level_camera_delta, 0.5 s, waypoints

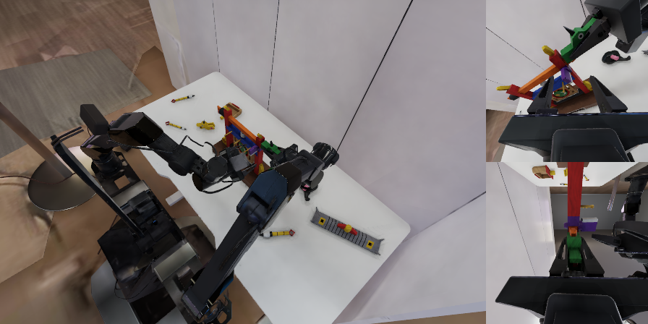R 82 670 517, -63 24 74, -76 1 -65, 22. L 16 681 493, 74 24 63, 43 55 -71, 69. Camera 900, 0 82 57, 100 0 0

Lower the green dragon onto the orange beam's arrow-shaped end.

R501508500499500500478 L500500500500500500501
